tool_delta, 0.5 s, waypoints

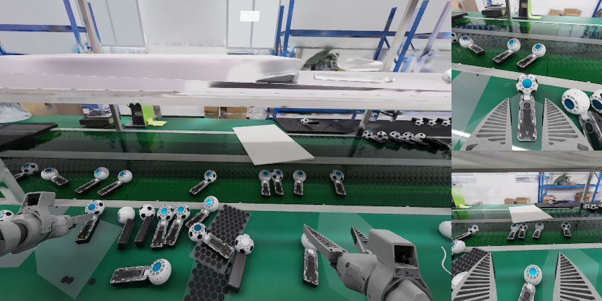R 289 427 325, 2 37 93, 100 2 -3, 119. L -518 538 453, -14 64 75, 98 0 18, 64. Base. Camera 632, 1 49 87, 100 -2 0

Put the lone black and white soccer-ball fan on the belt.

R500500500 L496502523499500501501 B500500500
